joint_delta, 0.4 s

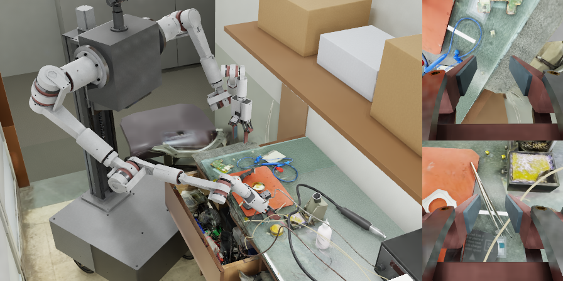R joints 147 -97 -91 -37 30 71 -58, 717 -26 17, 32 56 -76, 87 -50 -1, 36. L joints -114 -87 134 -122 -26 135 37, 408 238 93, 0 1 -100, -99 10 0, 48. Camera 1298 -1298 1292, -46 68 -56, 83 56 0

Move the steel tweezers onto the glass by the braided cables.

R499500501500500498499498 L499495502503498500500501
